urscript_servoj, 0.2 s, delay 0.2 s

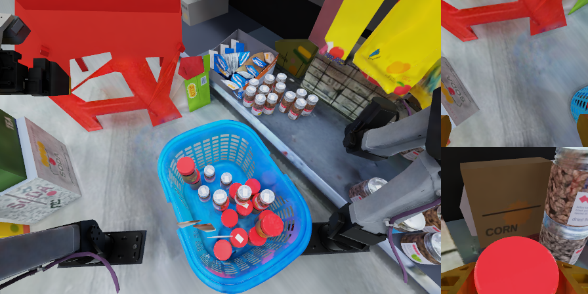R joints -23 106 33 55 50 12, 314 -581 230, 27 -94 -19, -96 -27 2, 51. L joints 12 77 98 -83 6 11, 277 350 435, 47 0 -88, -2 -100 -1, 93. Camera -13 8 694, 49 -4 -87, -4 -100 2
servoj([-0.4068, 1.8471, 0.5790, 0.9655, 0.8710, 0.2162]) # right
rq_move(115) # right
servoj([0.2017, 1.3451, 1.7100, -1.4508, 0.0965, 0.1973]) # left
rq_move(0) # left

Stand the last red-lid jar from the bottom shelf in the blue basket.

servoj([-0.2554, 1.6869, 0.3550, 1.0113, 1.0092, 0.2424]) # right
rq_move(227) # right
